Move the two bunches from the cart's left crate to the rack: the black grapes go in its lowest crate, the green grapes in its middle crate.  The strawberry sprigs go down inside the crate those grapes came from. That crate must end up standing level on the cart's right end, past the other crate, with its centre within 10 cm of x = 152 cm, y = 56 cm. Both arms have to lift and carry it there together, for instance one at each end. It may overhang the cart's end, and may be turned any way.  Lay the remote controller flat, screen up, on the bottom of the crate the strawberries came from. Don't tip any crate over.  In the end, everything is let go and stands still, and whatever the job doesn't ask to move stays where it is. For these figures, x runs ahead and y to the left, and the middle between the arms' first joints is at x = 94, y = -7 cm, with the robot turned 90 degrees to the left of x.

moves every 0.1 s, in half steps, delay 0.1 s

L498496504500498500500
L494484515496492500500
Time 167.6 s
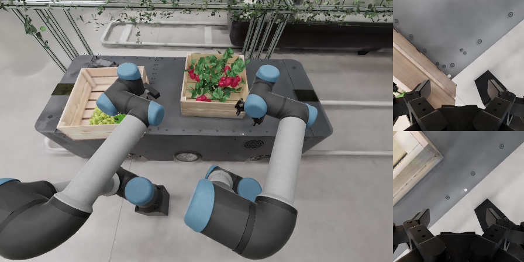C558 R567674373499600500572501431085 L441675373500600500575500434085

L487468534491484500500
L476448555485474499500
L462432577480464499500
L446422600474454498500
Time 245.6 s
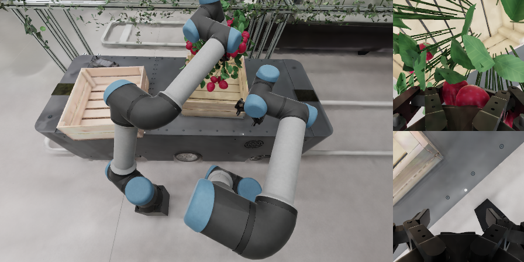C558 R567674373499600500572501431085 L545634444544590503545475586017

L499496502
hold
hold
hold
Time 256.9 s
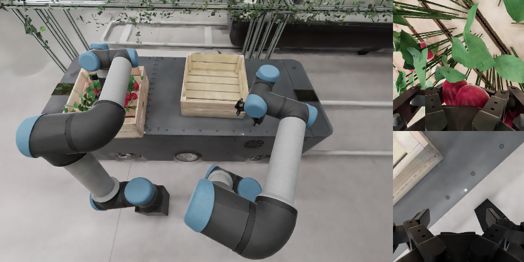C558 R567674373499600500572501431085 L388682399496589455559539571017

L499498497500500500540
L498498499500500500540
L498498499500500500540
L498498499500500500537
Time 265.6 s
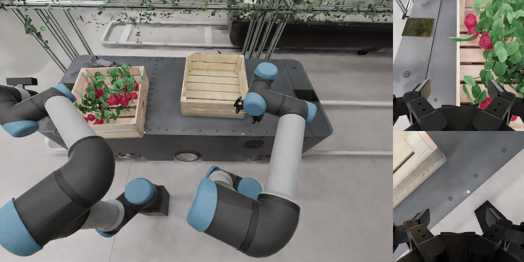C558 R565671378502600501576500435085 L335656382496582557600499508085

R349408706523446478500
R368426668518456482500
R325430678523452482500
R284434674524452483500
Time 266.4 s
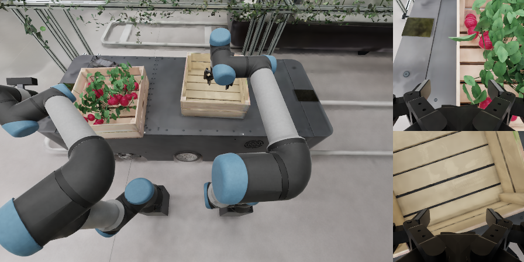C558 R526655418512597521594496467085 L335656382496582557600499507085

R319476571518472496500
R355484549513478496500
R398488533510484498500
R434492520507490499500
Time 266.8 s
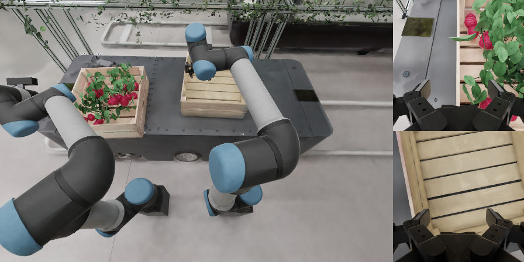C558 R506653426511595528597496477085 L335656382496582557600499507085

R463496510504496500500
R481498506
R491498504
R495498504
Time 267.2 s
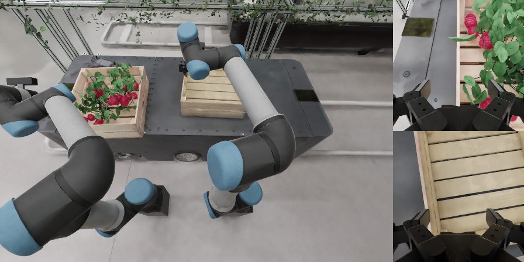C558 R502652427510595530598496479085 L335656382496582557600499507085

hold
hold
hold
R471502512503496499500
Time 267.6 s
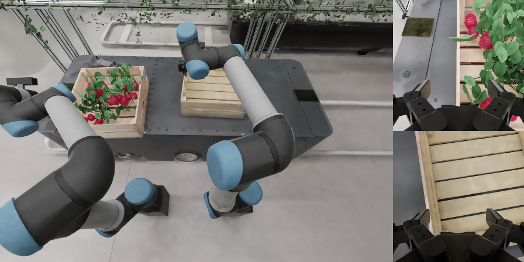C558 R501652427510595531598496479085 L335656382496582557600499507085

R390504538511486497500
R275514561521472498500
R289512555521474498500
R194526551530466499500
R259524531522474500500
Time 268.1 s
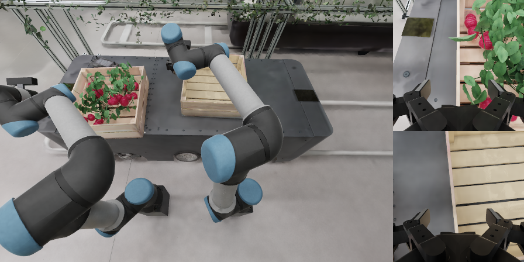C558 R474653435507591540599497490085 L335656382496582557600499507085

R190538511528468503500
R259532500521476504500
R227540479524472506500
R295532478518480505500
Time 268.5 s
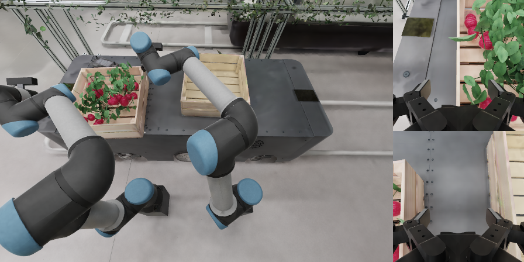C558 R446657436502587549600498499085 L335656382496582557600499507085

R319530472516482504500
R379522478510488503500
R423514483505492503500
R458508490
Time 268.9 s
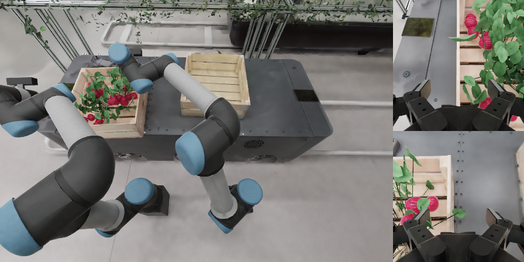C558 R426660433497584554600500506085 L335656382496582557600499507085

R480506494
R492504498
R496502498
hold
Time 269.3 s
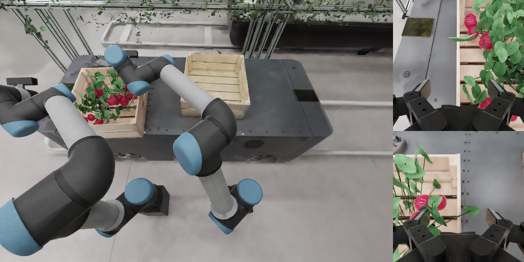C558 R423660433496584554600500507085 L335656382496582557600499507085

hold
hold
hold
R502510501501500498460 L500512500500500500462
R504520502501500498460 L498524499500500500462
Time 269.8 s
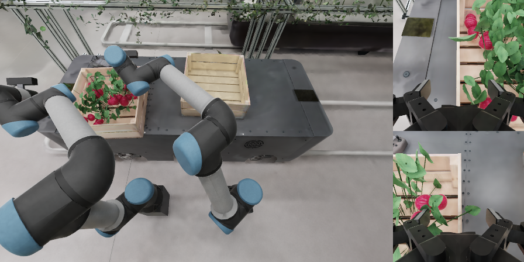C558 R423660432496584554600500508085 L335656382496582557600499507085

R504530502501500498460 L498536499500500500462
R504538502 L498546499
R504542502500500500472 L498552499500500500470
R504544500500500500485 L498554499500500500483
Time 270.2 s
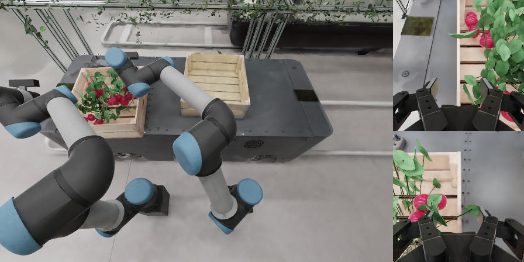C558 R423663433496584555600500507046 L335660383496582557600500507050

R506546501 L499556497
R506538501 L499544497
R505538503498500499495 L499544497500500500492
R505538503498500499495 L499546497498500499492
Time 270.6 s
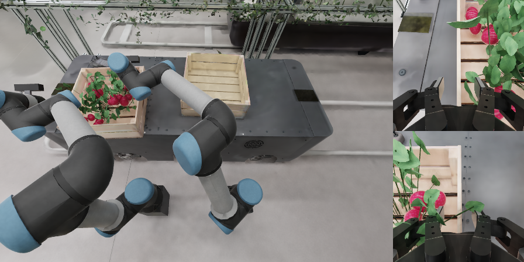C558 R423668432495584555600501508044 L335665383496582558600500507046

R504542502498500499495 L499550497498500499492
R504544502 L499552497
R504546502 L499554497
R505546503 L499556497
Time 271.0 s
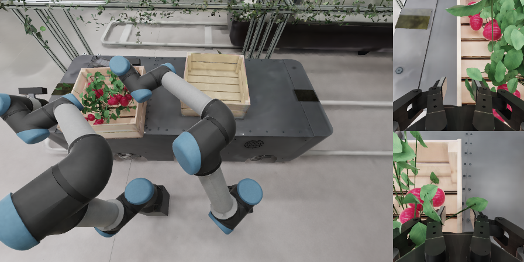C558 R423672433495584554600501508039 L334670383496582557600500507039

R505548503 L499556497
R505538503 L499546497
R505528503501500498461 L499534497500500500461
R505520503501500498461 L499522497500500500461
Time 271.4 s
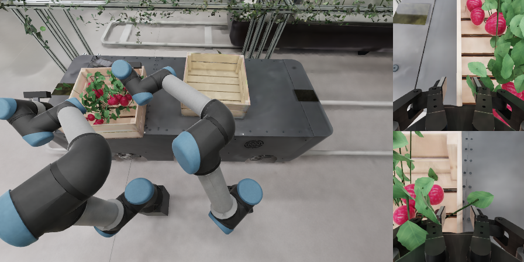C558 R423677433495584554600501508039 L334676383496582557600500507039

R505512503501500498461 L499514497500500500461
R504510500 L501510498
R504508500498500499475 L501508498500500500470
R504506500498500499488 L501506498500500500483
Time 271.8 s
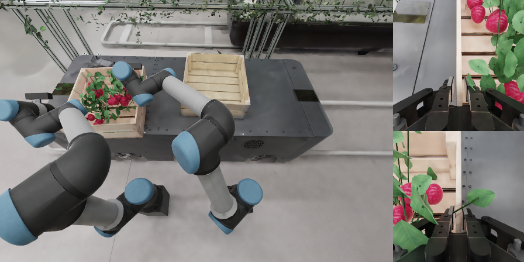C558 R423677433495583555600500508009 L334677383496582558600500507008

R503506499498500499492 L501506498498500499492
R503506499498500499492 L502506496498500499492
R503506499498500499492 L502506496498500499492
R503506499 L502506496
R503506499 L502506496
R503506499 L502506496
R503506499 L502506496
R503494499 L502494496
R505484498 L504482497
R505474498 L504470497
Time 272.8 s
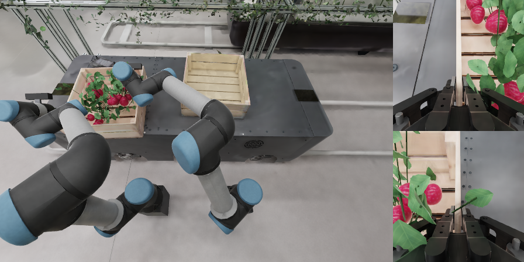C558 R423677433496584555600500508009 L334677383496582558600500507008

R507462499 L504458500
R506452501 L504448500
R506444501 L504440502
R506438501 L503434504
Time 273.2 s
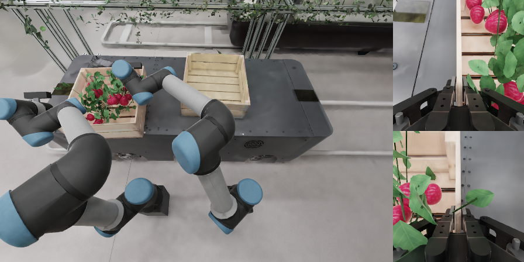C558 R424675433496584553600499508009 L335674382497583556600499507008

R506434501 L503432504
R505442503 L502440505
R508440502 L504440505
R512438502 L506440505
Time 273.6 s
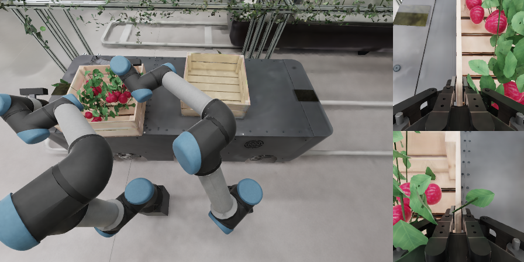C558 R424670432496585553600499508009 L335668382497583556600499507008

R514436503 L510436507
R517432502504502502492 L512432506
R517432502 L512430506
R518430500 L512430506
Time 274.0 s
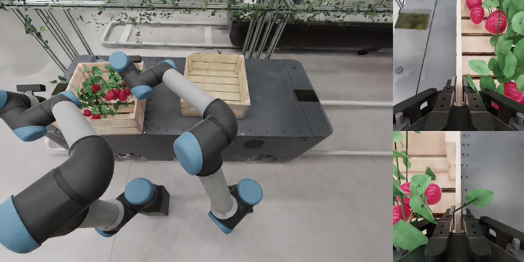C558 R426666432497585553600499508009 L336664382497583556600499507008

R518430500 L512430506503502504492
R518430500 L512430506
R515440501 L511440506
R518440500504502502492 L512442506
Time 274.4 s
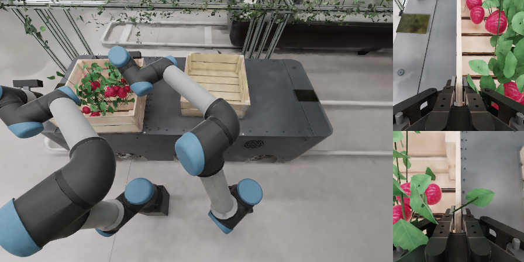C558 R427661432497584553600499507009 L338658383497583556600499507008

R521442499 L515442506
R525438499 L519440507504502502492
R527436500502504501492 L520438508
R530434499 L523436507
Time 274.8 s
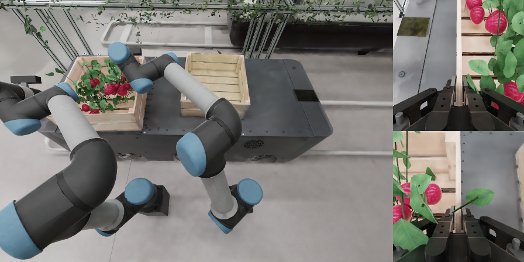C558 R430656432497584554600499506009 L340653383497583556600499506008

R531434500 L525436508504504502492
R531434500 L525434508
R532434499 L525434508
R525444499 L520444506
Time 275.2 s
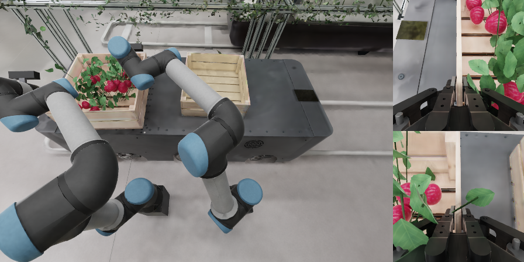C558 R432651432498585553600499506009 L342649384498583556600499505008

R530446499504504502492 L523448507
R532450499 L528450508
R539450498 L531452509503504504492
R542450497 L536450509
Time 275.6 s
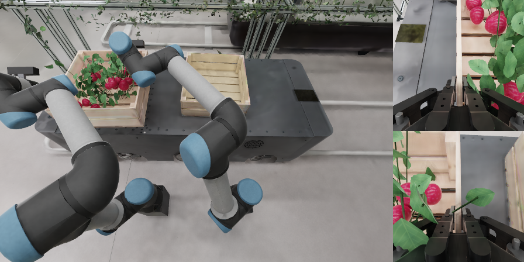C558 R435647432499585553600499505009 L345645385499583556600499505008

R545452496504504502492 L536450509503504504492
R547452497 L537452510504504502492
R547454497501504503492 L538452509
R547454495 L538452509
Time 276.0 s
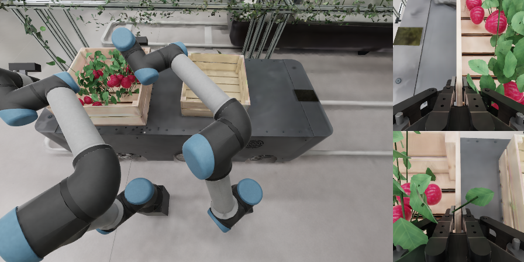C558 R440644432499584554600499503009 L349642386499583556600499503008

R538460497 L530458507504504502492
R539466495502504501492 L530464507
R536470496 L530468507
R539474495 L530472507
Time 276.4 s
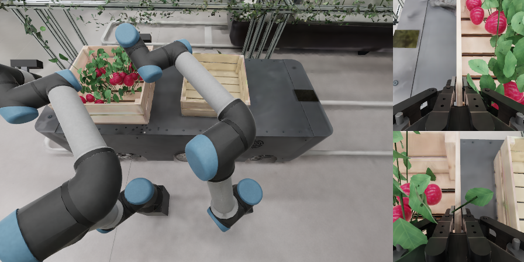C558 R444641432500585553600499502009 L352639386500583556600498502008

R538476497 L530474507503504504492
R536478496504504502492 L530478507
R533480497 L529480506
R531480496 L527482505
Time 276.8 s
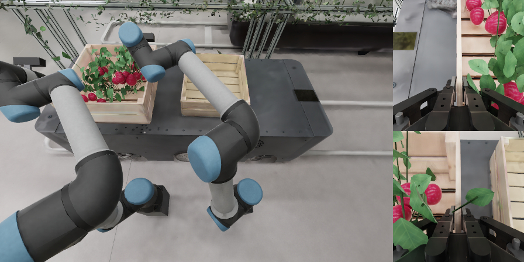C558 R448640432500584554600499501009 L356638387500583556600499501008

R529480497 L525482504
R526480498 L522484505
R524480497 L519484503
R521480498 L519484503502502501492
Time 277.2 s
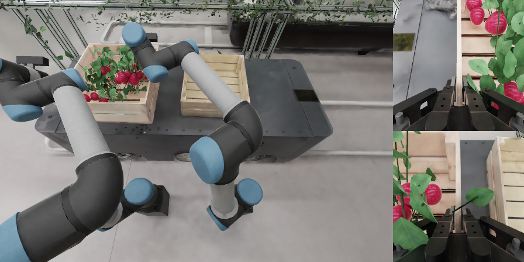C558 R451640431501584554600499500009 L358637388500583556600499500008

R520480497 L517484502
R520482497502502501492 L515484501
R517482498 L515486501
R517482498 L512486502
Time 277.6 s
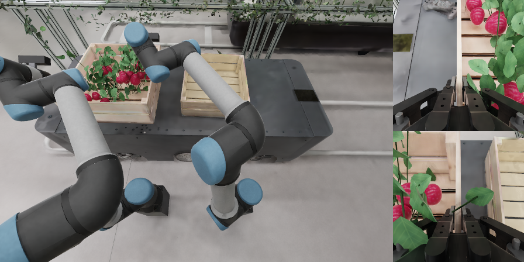C558 R453640431501584554600499500009 L360637388501583556600499499008

R515482497 L512486502
R515482497 L511486501
R514482498 L511486501
R513482497 L511486501
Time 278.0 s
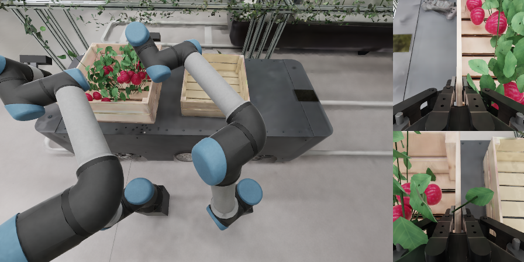C558 R454639431501584554600499499009 L361637389501583556600499499008

R513484497 L511486501
R513484497 L511486501504502502492
R513484497 L511486501
R513482497 L511484501
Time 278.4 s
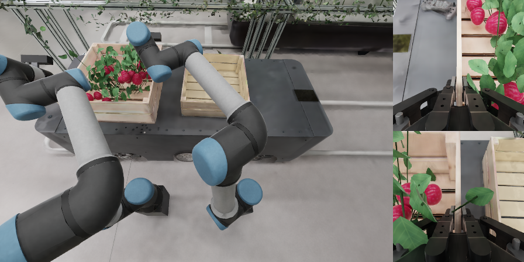C558 R455639431501584554600499499009 L362637389501583556600499499008

R513482497502502501492 L511484501
R513482497 L511484501
R513482497 L509484500
R511482497 L506484501
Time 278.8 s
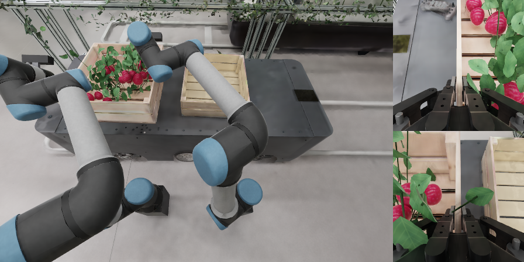C558 R456639431501584553600499499009 L363637389501583556600499499008

R508484497 L504486500
R506484497 L504486500
R506484497 L503486499
R505486498 L503488499
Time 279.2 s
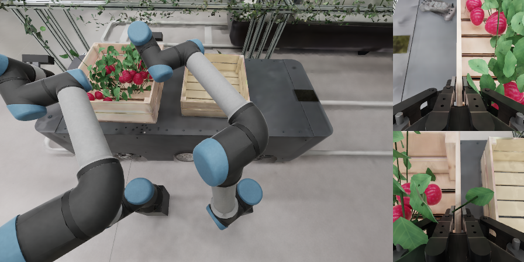C558 R456638431501584554600499499009 L363636389501582557600499499008

R504488497 L502492501
R503492499 L500494500
hold
hold
